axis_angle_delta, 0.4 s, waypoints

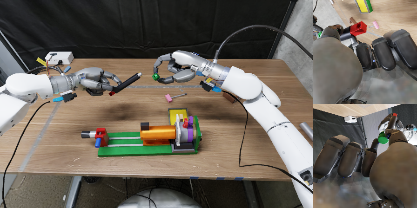R 537 16 255, -6 78 -62, -85 -37 -38, 19, tips -54 -151 226, -53 -179 225, -27 -140 130, -8 -146 121, 9 -152 116. L 525 154 211, -32 -85 -41, 89 -12 -44, 17, tips -57 158 216, -58 185 217, -28 152 127, -8 158 118, 9 162 111. Camera 64 4 642, 67 3 -74, 2 -100 -2

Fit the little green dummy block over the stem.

right position: 0.1 0.7 0.4; rotation: 0.25 0.83 -0.51 1.8; gripper: 1.1; thumb: 0.0 0.0 0.0; index: 0.0 0.0 0.0
left position: 0.0 -0.1 0.0; rotation: -0.70 0.52 -0.49 0.1; gripper: 0.9; thumb: 0.0 -0.1 0.0; index: 0.0 0.0 0.0; middle: 0.0 0.0 0.0; ring: 0.0 0.0 0.0
